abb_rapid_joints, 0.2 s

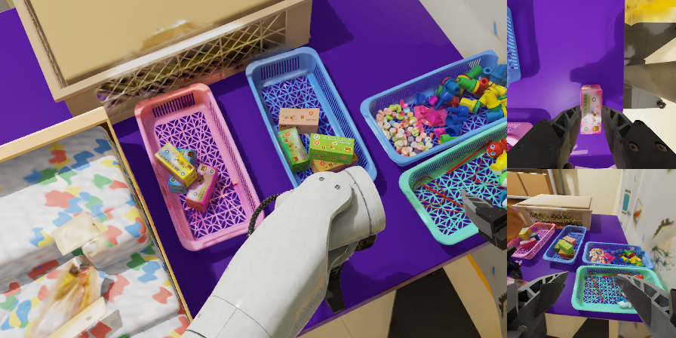R joints -148 -75 93 -132 10 17 -1, 262 -209 173, 81 12 -58, 15 -99 1, 79. L joints 73 -69 -29 -92 55 56 -76, 266 37 28, 0 0 -100, -100 -2 0, 24. Camera 66 187 869, 42 -14 -90, -33 -94 -1
T_ROB_R: MoveAbsJ [-148.3,-75.3,93.1,-131.9,10.4,16.8,-0.8], vmax, fine, tool0;
T_ROB_R: g_MoveTo 78.8;
T_ROB_L: MoveAbsJ [72.6,-69.0,-29.2,-91.7,54.7,55.8,-76.4], vmax, fine, tool0;
T_ROB_L: g_MoveTo 23.9;

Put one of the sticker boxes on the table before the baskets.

T_ROB_L: MoveAbsJ [74.5,-70.2,-31.6,-91.1,57.4,54.5,-77.2], vmax, fine, tool0;
T_ROB_L: g_MoveTo 40.2;
